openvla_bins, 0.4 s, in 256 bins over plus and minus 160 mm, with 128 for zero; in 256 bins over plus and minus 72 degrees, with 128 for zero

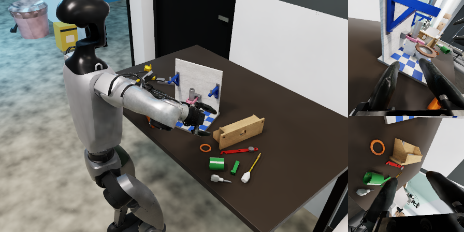R 124 23 1040, 74 25 63, 26 -96 8, 62. L -41 -77 1306, 94 33 -6, -16 30 -94, 40. Camera 783, 0 -80 -60

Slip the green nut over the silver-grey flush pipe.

106 179 121 81 116 117 223 128 128 128 128 128 128 144
